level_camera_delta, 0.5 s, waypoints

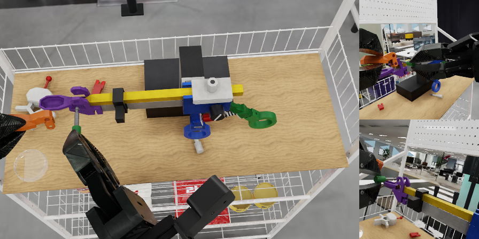R -143 543 226, -55 13 83, 28 96 3, 11. L -223 515 233, 70 28 65, -24 96 -15, 13. Camera 774, 0 90 43, 100 0 0

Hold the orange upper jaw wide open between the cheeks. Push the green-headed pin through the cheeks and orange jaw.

R501501501499501500489 L519476533510513521487
